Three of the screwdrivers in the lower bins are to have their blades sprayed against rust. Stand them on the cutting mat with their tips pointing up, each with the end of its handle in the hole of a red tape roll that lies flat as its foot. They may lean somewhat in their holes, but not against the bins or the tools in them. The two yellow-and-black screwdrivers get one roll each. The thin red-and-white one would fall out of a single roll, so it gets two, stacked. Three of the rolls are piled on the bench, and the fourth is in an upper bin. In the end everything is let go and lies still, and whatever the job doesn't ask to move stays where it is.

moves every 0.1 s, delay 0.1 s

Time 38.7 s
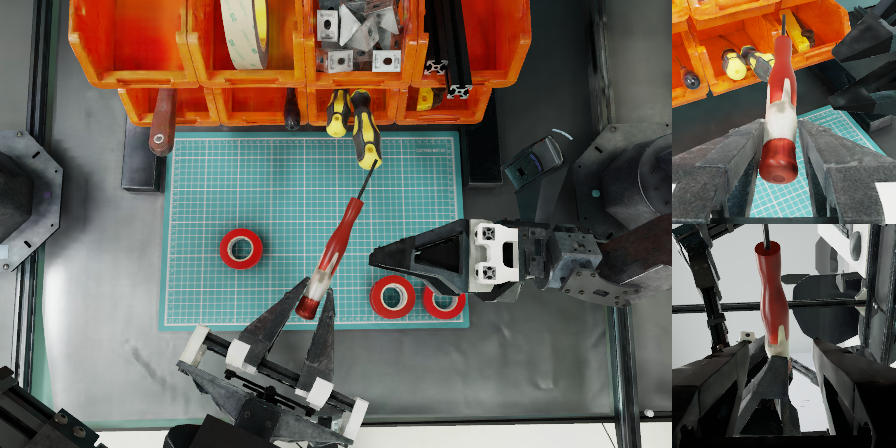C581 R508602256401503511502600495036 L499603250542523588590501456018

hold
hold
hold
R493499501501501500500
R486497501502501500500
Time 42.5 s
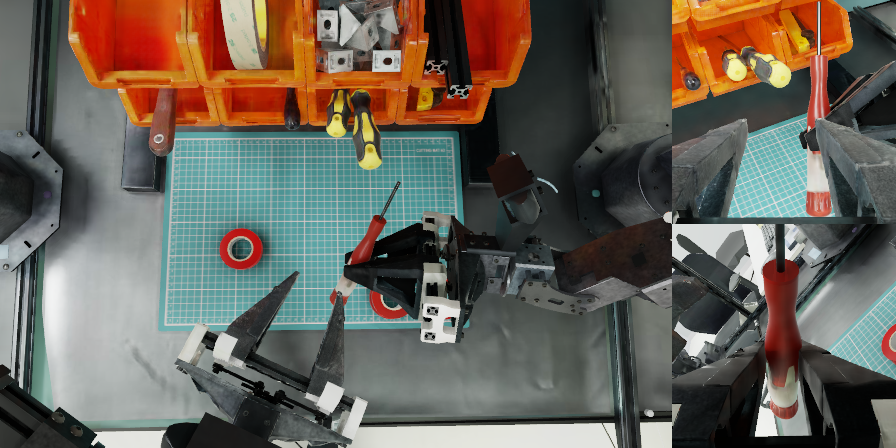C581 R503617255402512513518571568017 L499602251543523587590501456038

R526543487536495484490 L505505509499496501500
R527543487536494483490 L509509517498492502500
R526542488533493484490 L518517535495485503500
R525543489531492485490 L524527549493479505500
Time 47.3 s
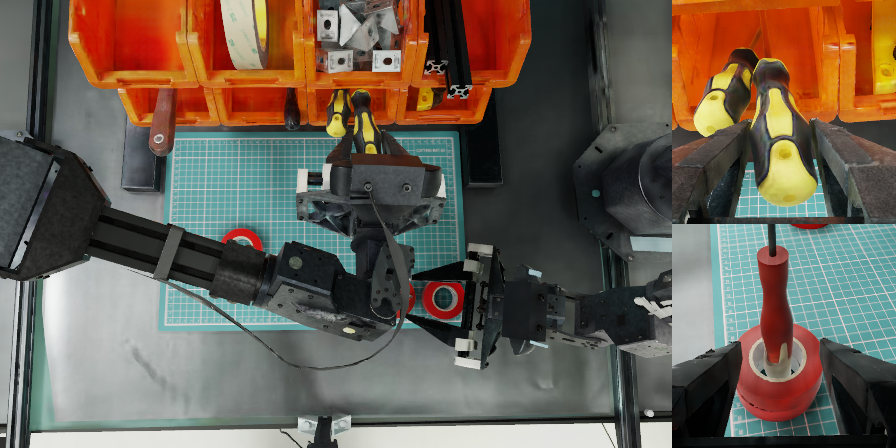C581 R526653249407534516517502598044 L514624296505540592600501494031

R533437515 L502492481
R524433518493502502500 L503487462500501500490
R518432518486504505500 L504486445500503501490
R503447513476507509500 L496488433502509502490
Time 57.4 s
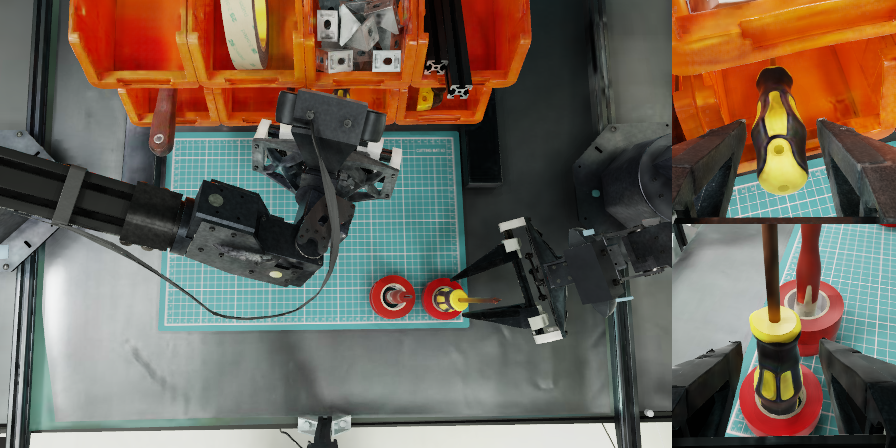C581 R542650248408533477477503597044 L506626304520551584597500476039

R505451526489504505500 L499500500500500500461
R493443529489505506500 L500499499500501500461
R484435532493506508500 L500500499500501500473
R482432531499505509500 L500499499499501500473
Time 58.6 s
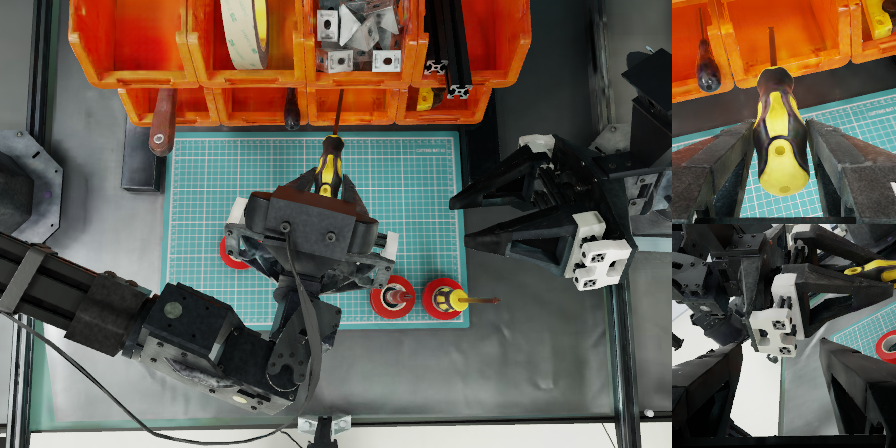C581 R526597263401508491499568574044 L502612277522549585597501474027

R469477487460510502500 L496440444519516492490
R469477487461510502500 L497437449523519490490
R470478487463510503500 L499446462519517491490
R471480488464510503500 L498454473514513492490
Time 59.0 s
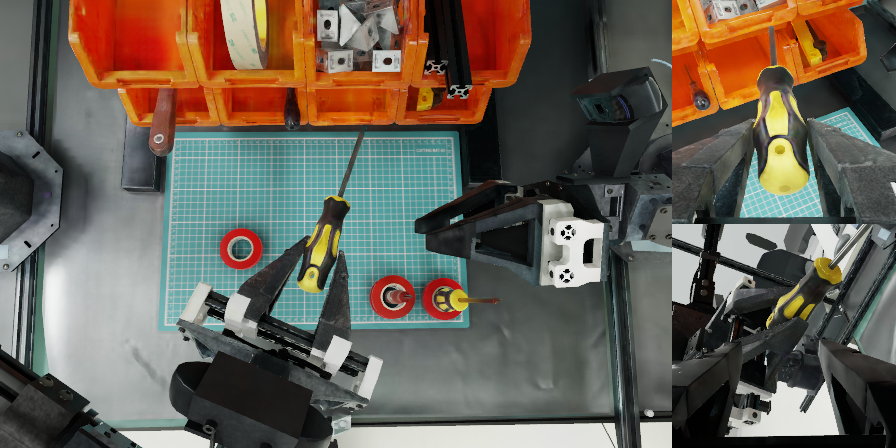C581 R516590260400504501504595531044 L501595256542527587590502456027

R477483489472508504500 L498469488507507494490
R482486491480506503500 L498481496503503496490
R488490493490503502500 L498488500
R492492495496501502500 L498490500
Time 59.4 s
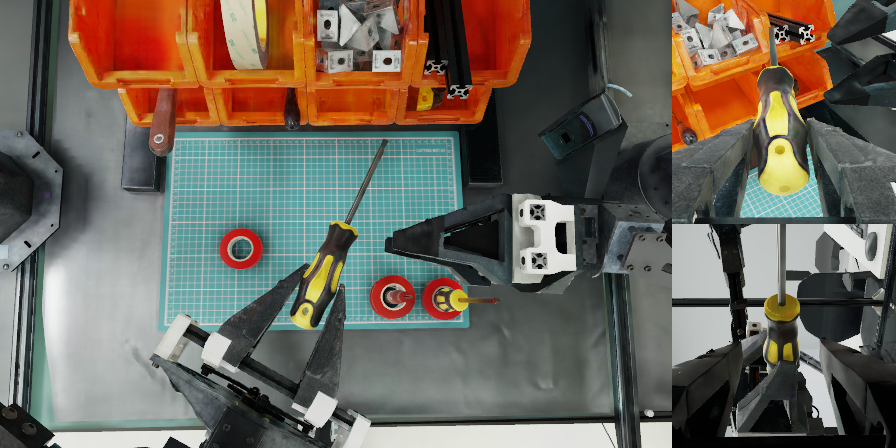C581 R510586258401503510503600498044 L501588251550516585586502449027

R495493495 L497490500
R495494495 L497490499
R495494495 L498492500
R496494495 L499495500
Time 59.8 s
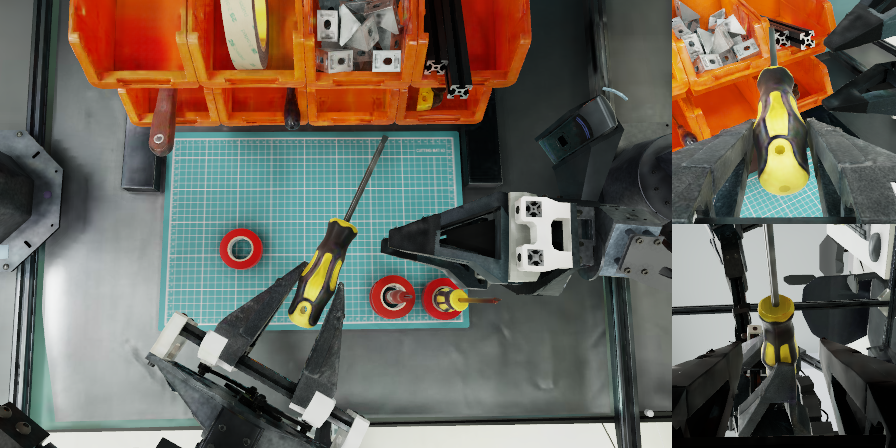C581 R509585258401503511502600495044 L500586252550516585586501449027

R497495496
R498497497
R499498499
hold
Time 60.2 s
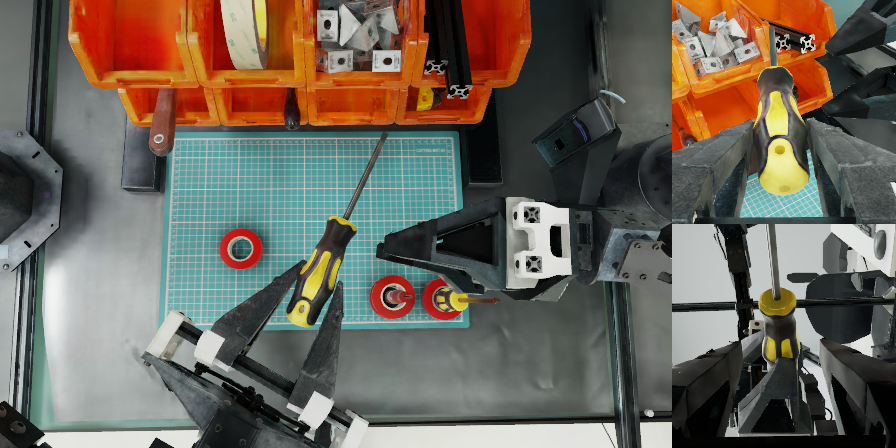C581 R508584257401502511501600495044 L500585252551516585586501449027

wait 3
R487500503502500499500
R475499506504501498500
R467499509503502499500
R465500509
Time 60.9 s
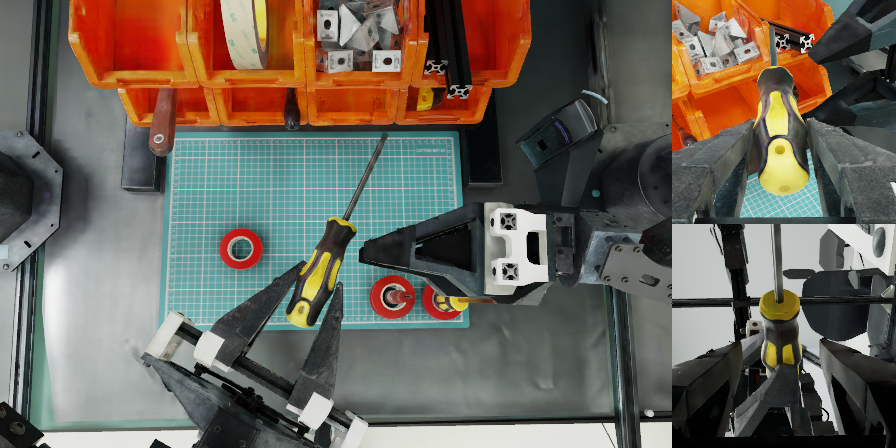C581 R503584256401503510503600498044 L500585252551516585586501449027

R478500506
R490499504
R497498503
R499498503
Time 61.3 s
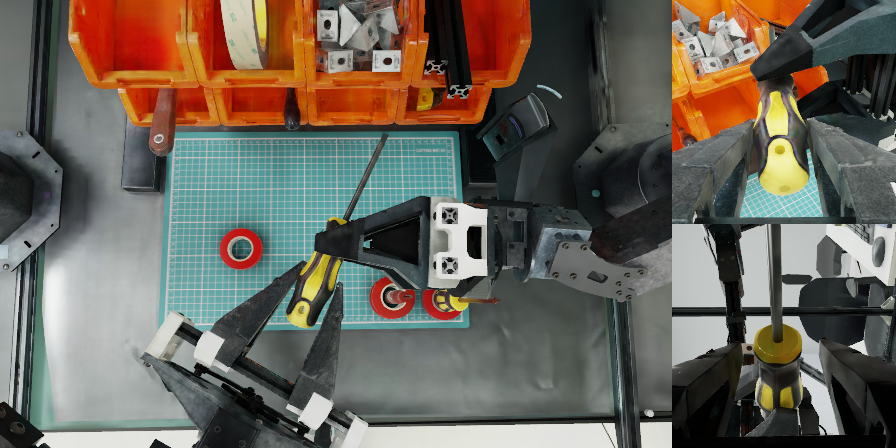C581 R496584257401503511503600499044 L500585252551516585586501448027

R500498504499501500460
R500498504500501500460
R500499504499501500471
R500500504500501500483
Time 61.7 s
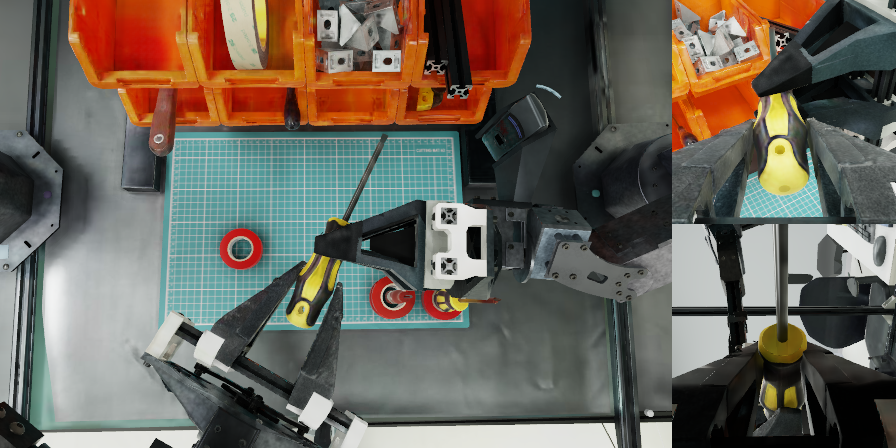C581 R496584257401503511503600499019 L500586252551516585586501448027

R500499503500501500483
R500500504500501500483
R500499503 L500500499500500500520
R500500502 L500499500500500500520
R500500502 L500499500500500500517
R501498498
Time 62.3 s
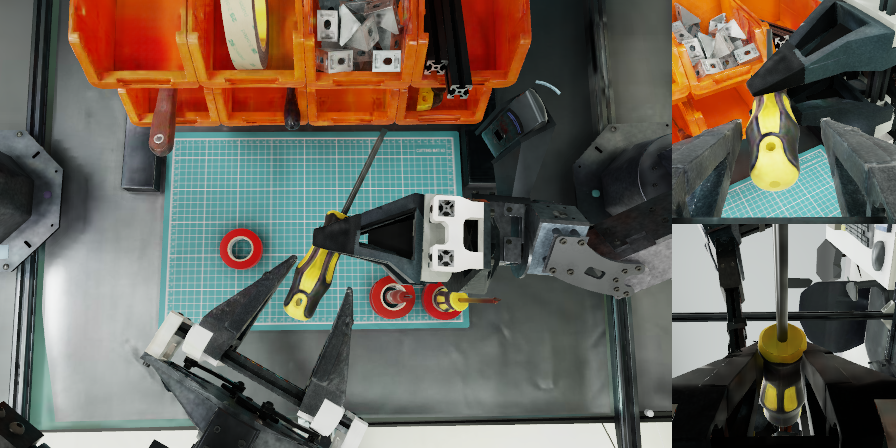C581 R495584259401503512503600498019 L500585252551515585586501448044

R501500495
R501500496
R501498497
R501502499506499500490
R501504500512499499490
R498513503523499497490
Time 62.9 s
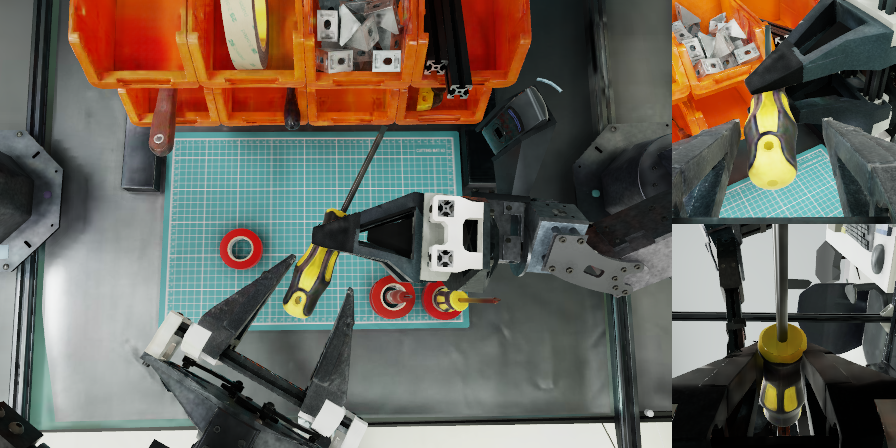C581 R495584259401502512503600505019 L500585252551516585586501448045

R496520506532499496490
R486535508538497493490 L490497499499502502500
R477547509539495491490 L479494499498505504500
R469557510539493489490 L460487498495510507500
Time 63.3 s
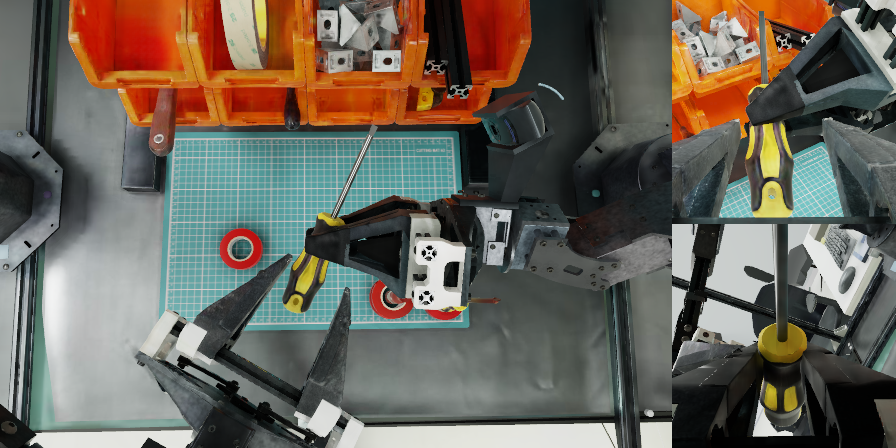C581 R491593260400504508507588547019 L497584252552518583585502447045

R465561509539492488490 L446484497494514509500
R463561508539490489490 L439483497492516509500
R461558507538487490490 L438486498490518508500
R460558508537486490490 L452492498492515506500
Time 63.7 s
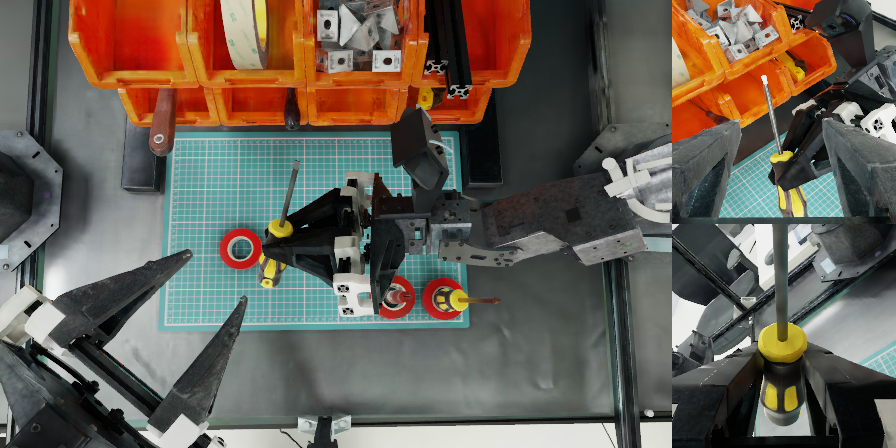C581 R480616262401517499508554584019 L476575251565532569573502431045

R460558509537485490490 L466497499494511504500
R462557509534485492490 L483505498498506504500
R465556509531486494490 L495508498501502503500
R476545507519491496490 L501511498503501503500
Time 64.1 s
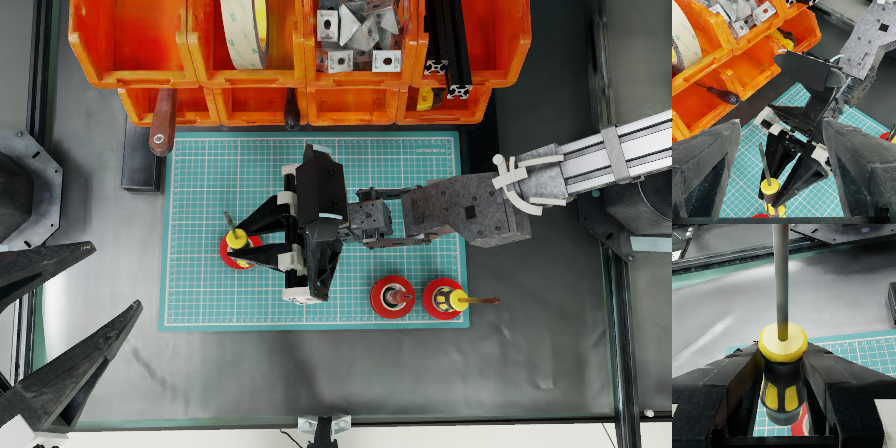C581 R469636264405529491495516599019 L467572251570538560566497425045

R487535506509496498490 L503510498503500502500
R494516504 L503510498503500502500
R497503504 L503509498503500502500
R497496504 L502508498502500502500
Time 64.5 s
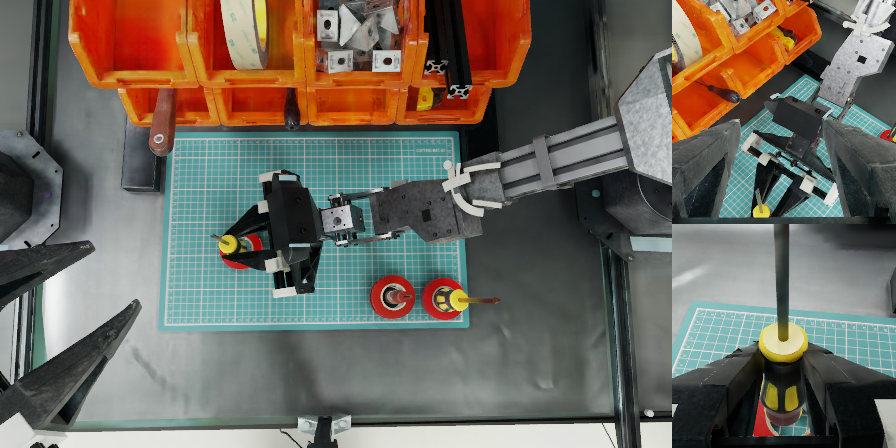C581 R465648265407534488488502599019 L467572251570538560565498424045

R497495504498502502490 L502507498
R498496505498502501490 L502504499
R498496505498502501490 L501502499
R498496504
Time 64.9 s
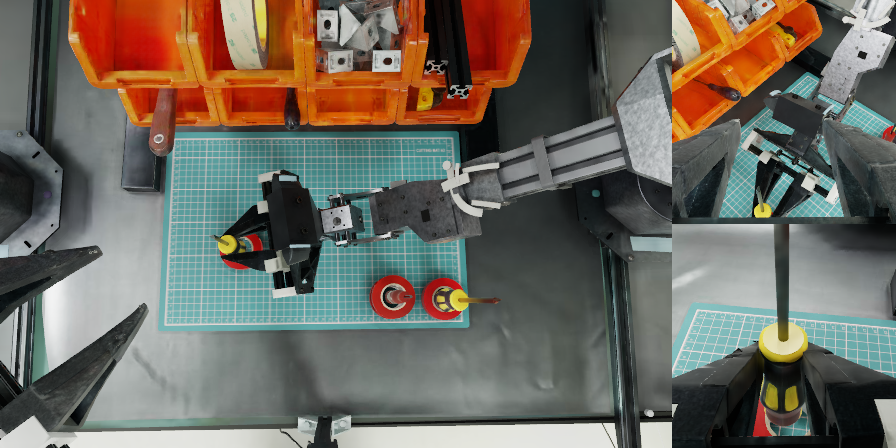C581 R465648265407534488488502599019 L467574250570538560565500424045

R499497503
R499497502
hold
hold
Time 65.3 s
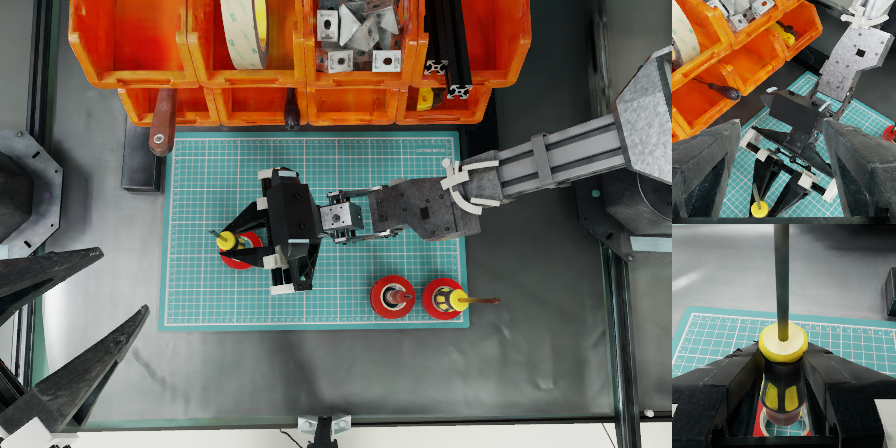C581 R464648266406533489489503599019 L467574250570538560565500424045

R500498500
hold
R501507500
R501516501
R502522501
R503524500
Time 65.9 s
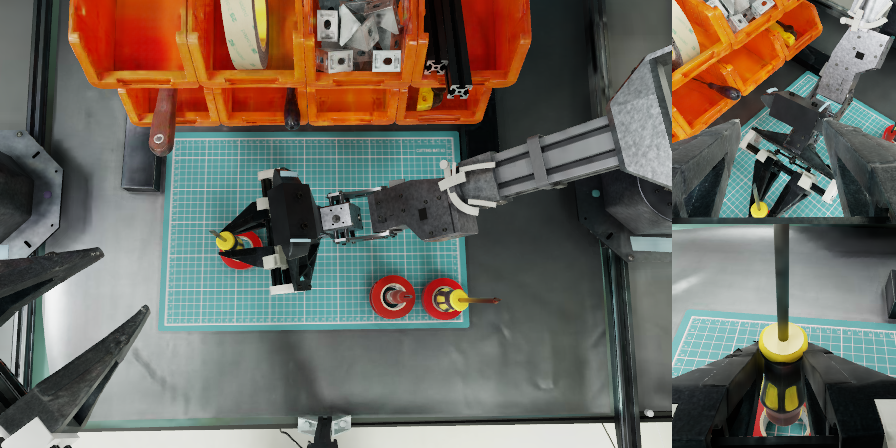C581 R464650267406531489489503599019 L467574250570538560565500424045

R503518500
R503513500
R503509500
R503509500
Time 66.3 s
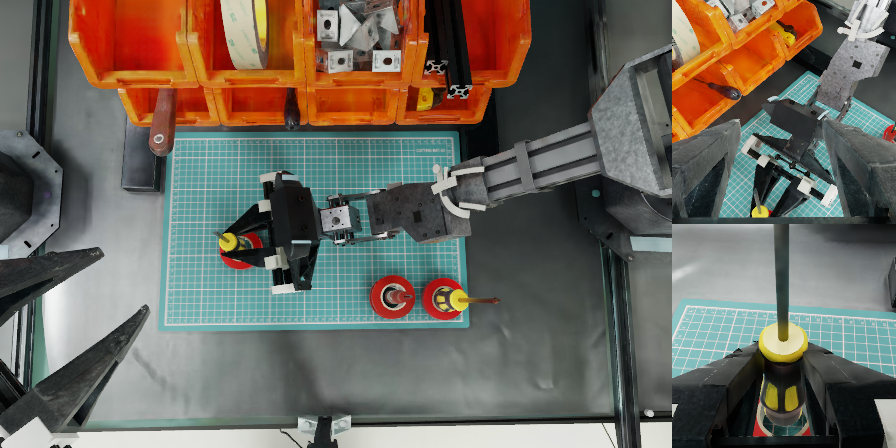C581 R464652267406532489489503599019 L467574250570538560565500424045

R503508500501500498527
R503508500501500498527
R503507500501500498521
R503506500
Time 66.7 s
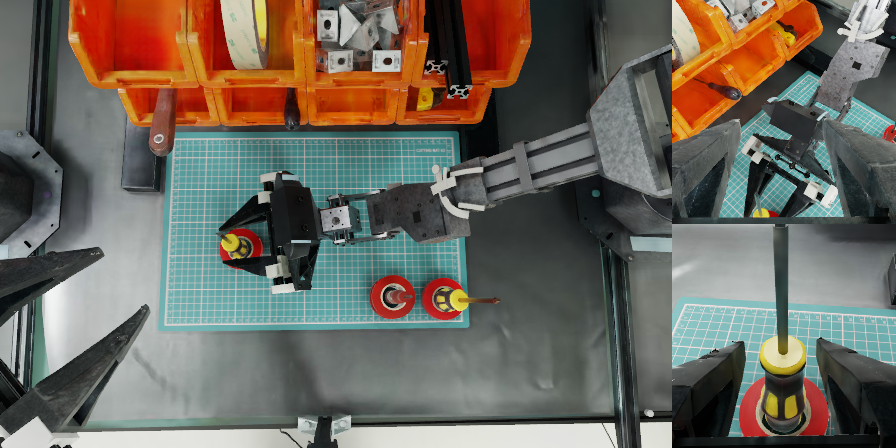C581 R464653267406532489490503599042 L467574250570538560565500424045

R503505499
R502504499
hold
hold
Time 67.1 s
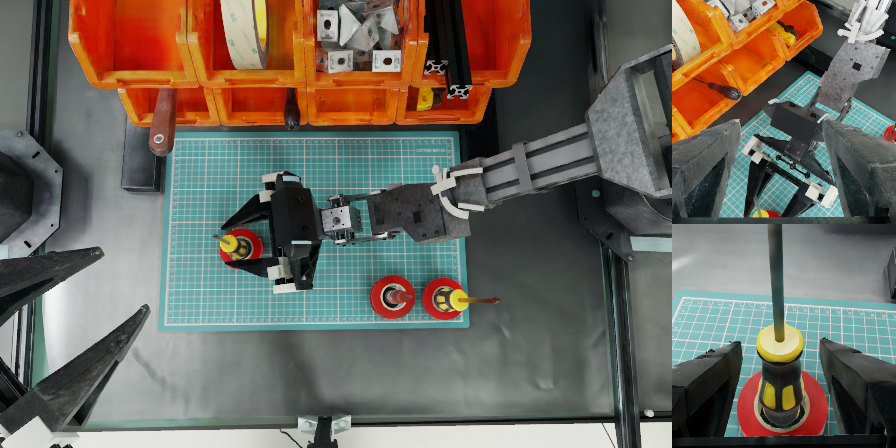C581 R465654267406533490490503599044 L467574250570538560565500424045

hold
R510497501
R519494503
R528478502
R532459502499500503500
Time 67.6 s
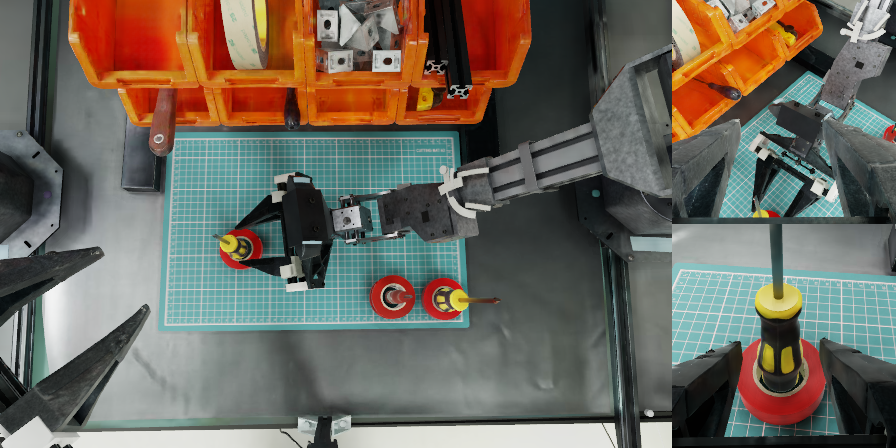C581 R470657268407536490490503599044 L467574250570538560565500424045

R524456500499500503500
R515460497499500503500
R506474496
R502483495
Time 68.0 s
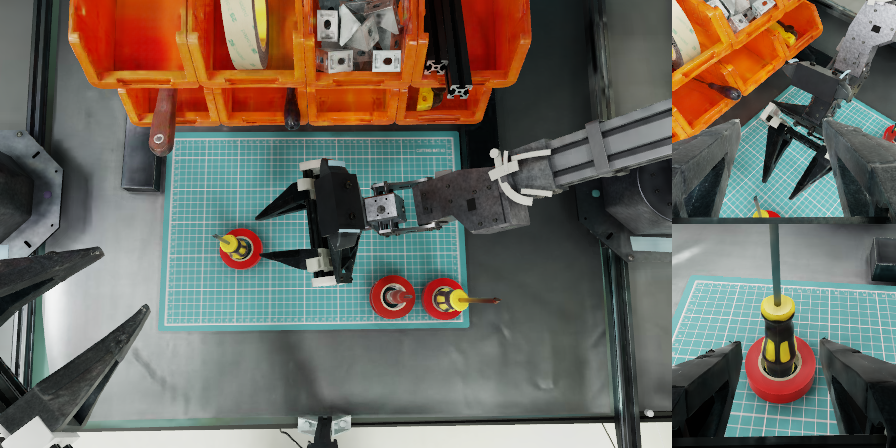C581 R477646269407535490491503600044 L467574250570538560565500424045

R501490497
R500491497
R499490497
R499491497
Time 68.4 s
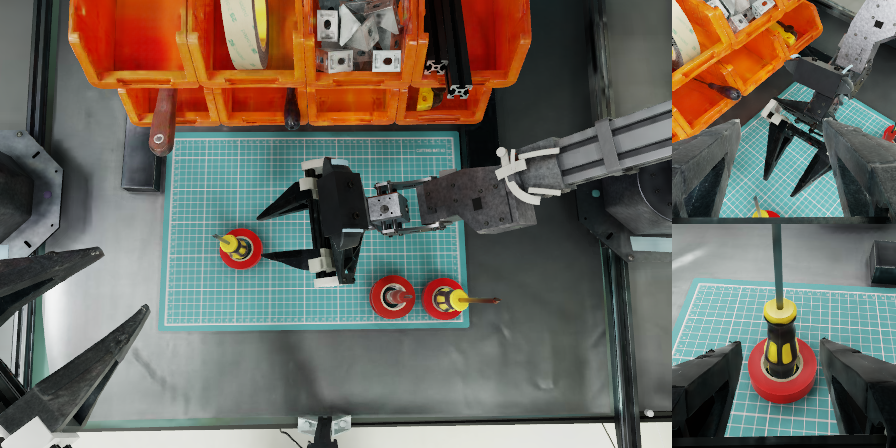C581 R478645268407535490491503600044 L467574250570538560565500424045

R500492497
R500494498
R500497498
hold
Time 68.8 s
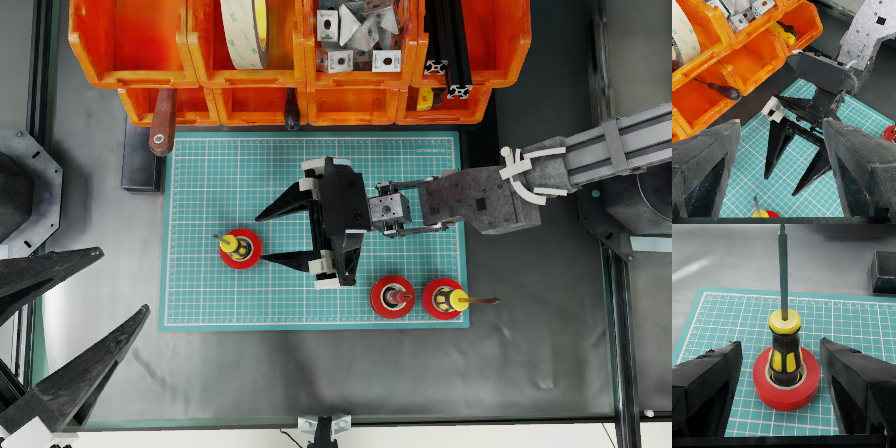C581 R478642268406534490490503599044 L467574250570538560565500424045

hold
hold
hold
hold
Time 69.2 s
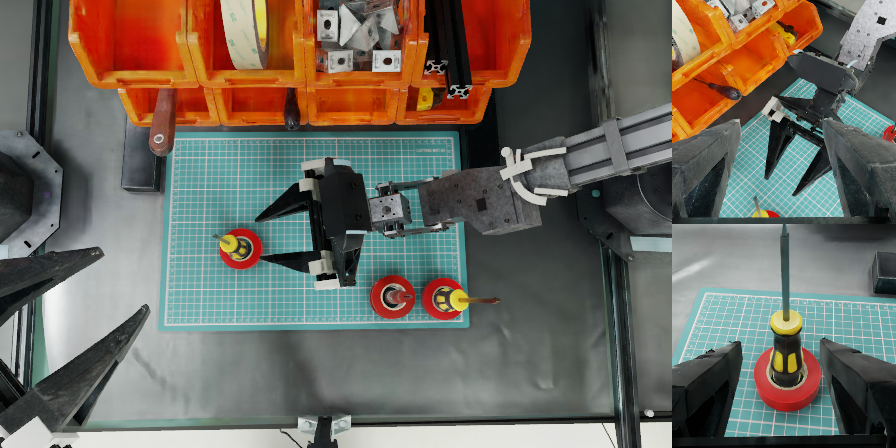C581 R478642268406533490490503599044 L467574250570538560565500424045

hold
hold
hold
hold
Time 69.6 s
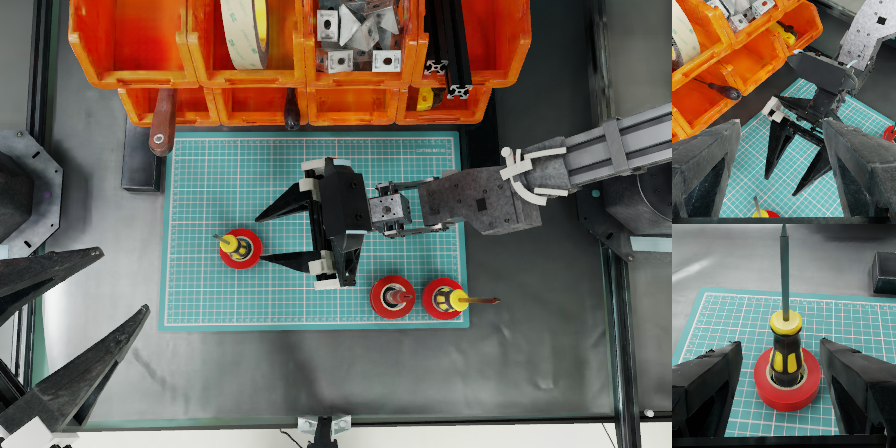C581 R478642268406533490490503599044 L467574250570538560565500424045

hold
hold
hold
hold
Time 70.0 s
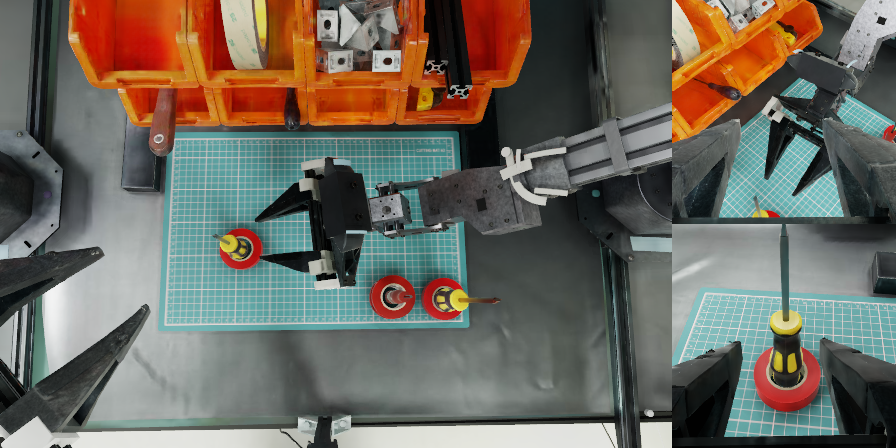C581 R478642268406533490490503599044 L467574250570538560565500424045

done
